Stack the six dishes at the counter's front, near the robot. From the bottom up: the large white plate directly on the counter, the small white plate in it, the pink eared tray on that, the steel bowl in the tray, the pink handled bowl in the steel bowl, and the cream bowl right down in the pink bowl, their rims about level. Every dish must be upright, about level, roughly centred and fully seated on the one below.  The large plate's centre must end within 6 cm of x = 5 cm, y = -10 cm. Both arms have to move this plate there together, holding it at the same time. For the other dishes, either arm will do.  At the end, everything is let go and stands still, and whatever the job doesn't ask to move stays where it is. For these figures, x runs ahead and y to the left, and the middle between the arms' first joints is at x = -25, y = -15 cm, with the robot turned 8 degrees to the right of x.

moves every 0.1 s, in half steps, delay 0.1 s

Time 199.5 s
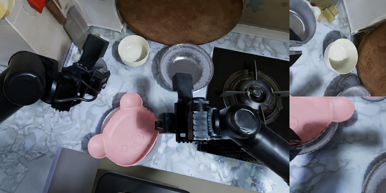C571 R511681285463592510593537503005e597633233 L469669326523581554586509451012e393627255

R505504503
R505504503
R504504501
R504502501
R504502501
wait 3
R502498500500500498514
R502494500500500498510
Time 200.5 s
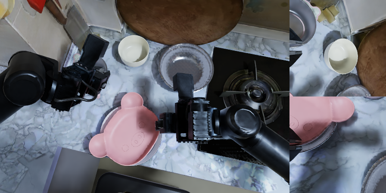C571 R512682286465593511594535503006e597633233 L469669326523581554586509451012e393627255

R504482499500500500507
R506474501
R518464509500504502500e526470507
R525458516501508504500e534464506
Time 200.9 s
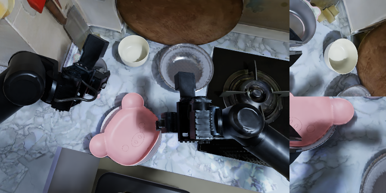C571 R513677286464593510593536501014e600631233 L469669326523581554586509451012e393627255

R549466532503526508500
R557476544505542515500
R573492552503548518500
R577502553501546516500
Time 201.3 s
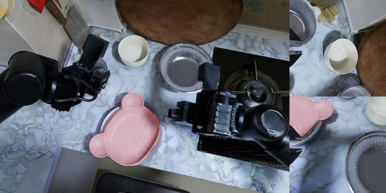C571 R524672295459589522587545480014e607627227 L469669326523581554586509451012e393627255

R582508556501546516500
R582512560501546516500
R584520558501546516500
R580522556501546518500
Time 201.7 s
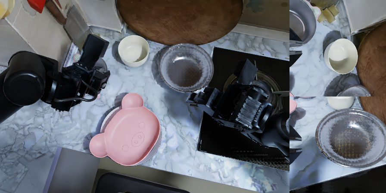C571 R540673308459583538570555454014e611627219 L469669326523581554586509451012e393627255

R563524545501544516500
R549524536501540514500e486528470
R526520518500526510500e486528478
R510518508499518508500
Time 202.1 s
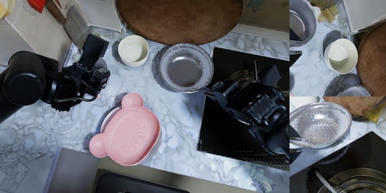C571 R551678316464579549550561439014e611629214 L469669326523581554586509451012e393627255

R501508504499508504500
hold
hold
R496498501
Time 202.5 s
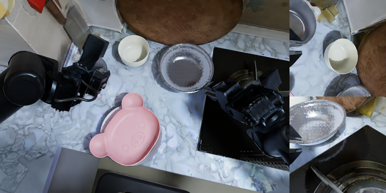C571 R551679316464579550547562437014e610631212 L469669326523581554586509451012e393627255

R496498501
hold
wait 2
R495510507500500500518
R490522514500500500518
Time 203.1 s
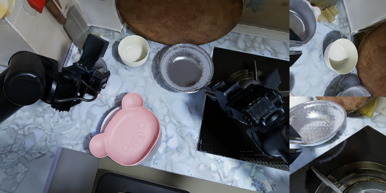C571 R551679317464579550546562436019e609632213 L469669326523581554586509451012e393627255

R483530519502500500512
R482534522
R484526515
R490518510
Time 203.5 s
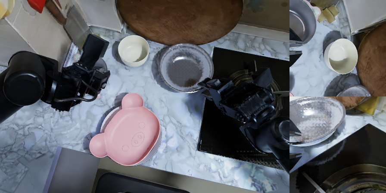C571 R549685321464578551546562437031e606634216 L469669326523581554586509451012e393627255

R495508505
R496504501
hold
hold
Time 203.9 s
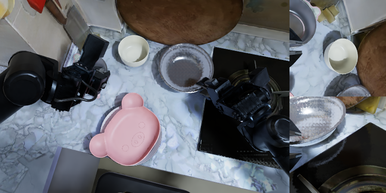C571 R548686321464578551546562437031e605635217 L469669326523581554586509451012e393627255

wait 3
R500500500500500500469
R500500500500500500469
R500500500500500500481
R500500500498500500494
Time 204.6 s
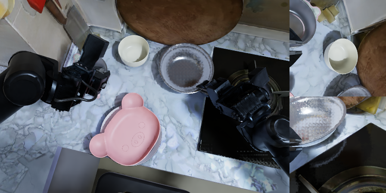C571 R548686321464578551546562437008e605635217 L469669326523581554586509451012e393627255

R500500500498500500493
R500500500500500500493
R497492496
R495482493
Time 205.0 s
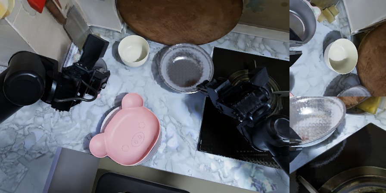C571 R547686321464578551546562437008e606634217 L469669326523581554586509451012e393627255

R486462480500496502493
R478446469500494502493
R465440452500486500493
R454440437500478500493
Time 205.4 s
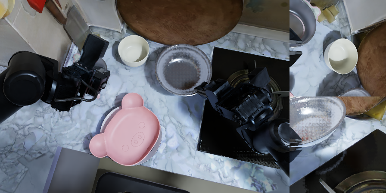C571 R542677314461579548550562439008e608633214 L469669326523581554586509451012e393627255

R448446428500476500493
R446452427502478500493e505502475
R439462422500478502493e498510476
R434466421500478502493
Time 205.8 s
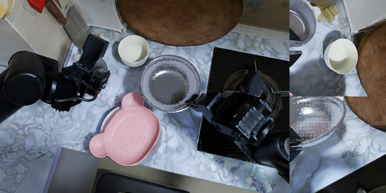C571 R529667297453579540560562449008e609633210 L469669326523581554586509451012e393627255

R432472419500478502493
R434480419500476500493
R434492421498474500493
R435496425498474500493
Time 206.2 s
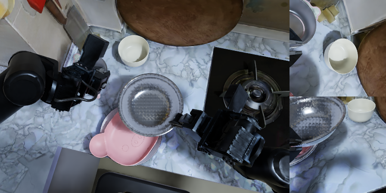C571 R518664283448579532567561459008e608634208 L469669326523581554586509451012e393627255

R446508439498474500493
R456516451500476502493e484516499
R475520474500486502493e487514496
R487520486498492502493
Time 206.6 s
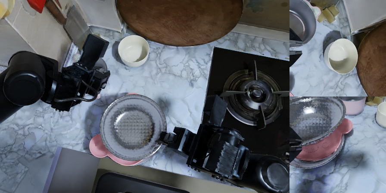C571 R509667273443579523573562470008e606636208 L469669326523581554586509451012e393627255

R497512494
hold
hold
hold
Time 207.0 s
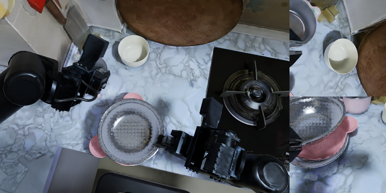C571 R509669273443579522573562470008e606637207 L469669326523581554586509451012e393627255

R498514500
R498530500501500504493
R498540498
R501542496
R502532498
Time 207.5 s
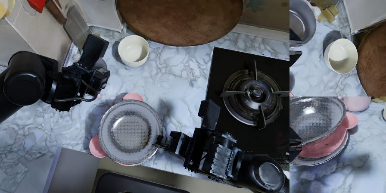C571 R509676273441578523572563470008e606637206 L469669326523581554586509451012e393627255

R500520498
R500508500
hold
hold
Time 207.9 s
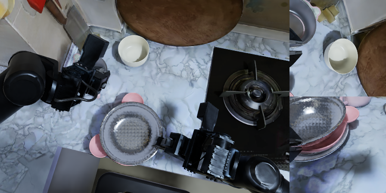C571 R509678273442578523572563470008e605638206 L469669326523581554586509451012e393627255

hold
R500496498500500500540 L500510498502500500516
R504492497500500500540 L500520498502500500516
R511484496500500500540 L499536496500502498511
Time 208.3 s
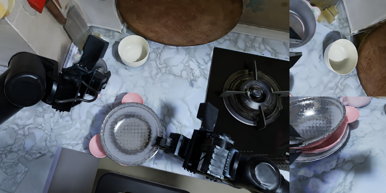C571 R508677272441577522572563471034e606637205 L469671326523580555586510451025e393628253

R522480496500500500525 L498546498
R538468495502502500512 L495548497
R551458492502502498505 L497540496
R574460503 L500526498
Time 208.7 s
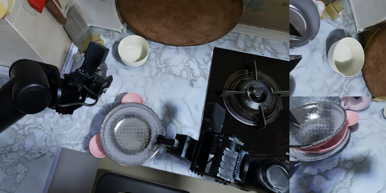C571 R514670271440577523571564471058e611632203 L468679326524580555586509450027e393629251

R594466513 L500518498
R580478516 L500508498
R555486512 L500504498
R525492503e507490493
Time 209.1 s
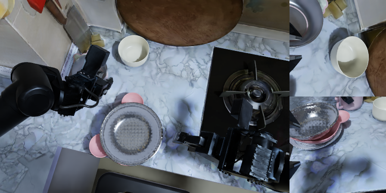C571 R528665272441577523572563471059e619623200 L468681326524580555586509450027e393630250

R513498504
hold
hold
hold
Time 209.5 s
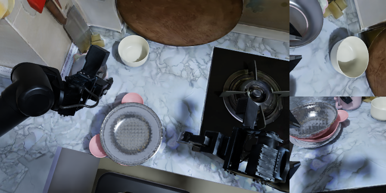C571 R529665272441578523572563471059e619622199 L468681326524580555586509450027e393630250

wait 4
L500500500500500500472
L500500500500500500472
L500500500500500500483
L500500500498500500493
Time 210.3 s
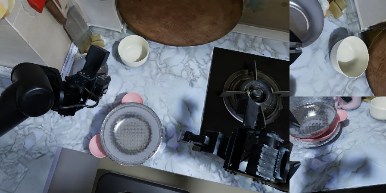C571 R529665272441578523572563471059e619622199 L468681326524580555586509450007e393630250

L500500500498500500493
L500500500500500502493
L502490498
L501478496
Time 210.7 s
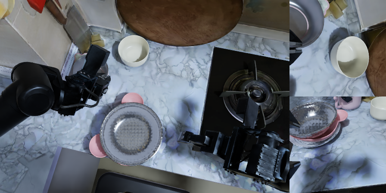C571 R529665272441578523572563471059e619622199 L468681326523581554586509450007e393630251

L507450482500504498493
L510426476502508500493
L512410457504520501493
L517400440504528499493
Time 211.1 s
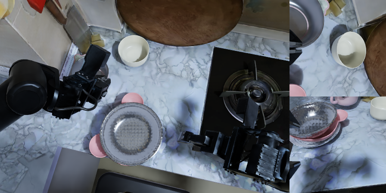C571 R529665272441578523572563471059e619622199 L471670318528582551582508443008e391626252

L521402427506532499493
L526408422506532501493
L537424412504534501493
L542434411506534501493
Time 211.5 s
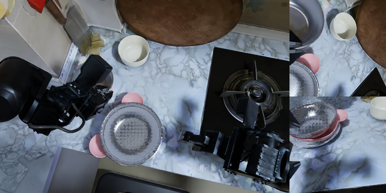C571 R529665272441578523572563471059e619622199 L478651298540581542564508424008e387618255

L550456405504536501493e505476529
L555472404504538501493e517488538
L558498408502536500493
L565516411502536500493
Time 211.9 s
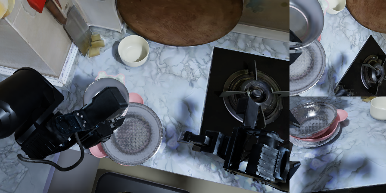C571 R529665272441578523572563471059e619622199 L488648280549581533545509411008e390618259

L556534431502526500493
L549542448500516498493
L531538468
L519528480e510512500
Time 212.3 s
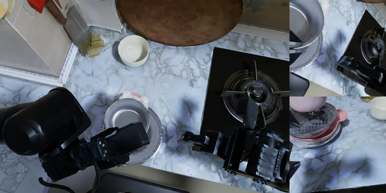C571 R529665272441578523572563471059e619622199 L497655269553581527534509406007e398626262

L509514494e501496504
L502502498
L500496502
L498496502
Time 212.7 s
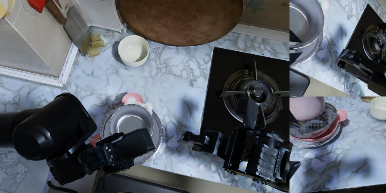C571 R529665272441578523572563471059e619622199 L498657268553581526534508406007e399627261

L498496502
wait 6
L500514502504500499493
L498528502
L499548494502502500493
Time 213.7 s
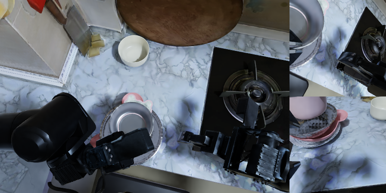C571 R529665272441578523572563471059e619622199 L498659270553580529534511407007e398628259

L499558494
L498552488e481500475
L498542488e481490487
L497530492
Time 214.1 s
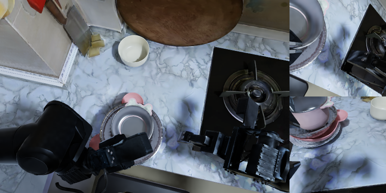C571 R529665272441578523572563471059e619622199 L498669270554579530534512407007e395630253

L499520492
L499512494
L499506496
L500504498
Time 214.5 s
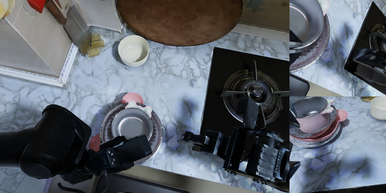C571 R529665272441578523572563471059e619622199 L498671269553579529533512406007e394629252

L500504498
L500504498
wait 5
R497502515502500498467 L500496498500500500540
R491504528503500495467 L500492498500500500540
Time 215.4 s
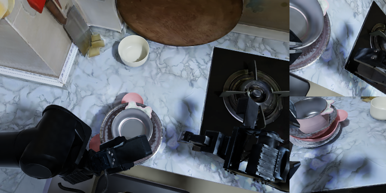C571 R529665273442578523572562471049e618624201 L498671269553580529533511406015e394629253

R481506561510498490477 L502480498500500500540
R473510586515498483493 L502470500502500500524
R463506609518498478500 L504460501504500499512e507486529
R459504618522498478500 L502452500e507480535
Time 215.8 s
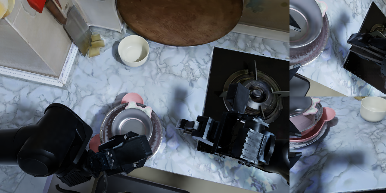C571 R526669288453583530580555476026e610630213 L498666268553580529534511407057e394627254

R457498620522498478500 L479460518
R459500618520498478500e424516595 L456468535
R457496620520498478500e422506594 L424482561
R457498620520498478500 L406494574
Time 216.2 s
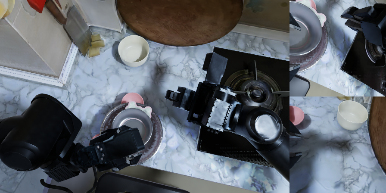C571 R519670313467584543589543483026e596634232 L491660274555579528533511406058e386614254

R459496619520498476500 L393506579
R459496618520498476500 L390516575
R456496616522498474500 L390526573497498507500
R458498614523498471500 L388528576497498507500
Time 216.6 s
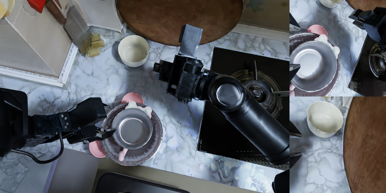C571 R512671337483582555595528489026e581630248 L471661291555578529533512406058e373584245

R461502599523498471500 L399526568
R467504585522498474500 L407522560
R476510555515498483500 L436514538e506464501
R486510533508500490500 L456508524e506474501
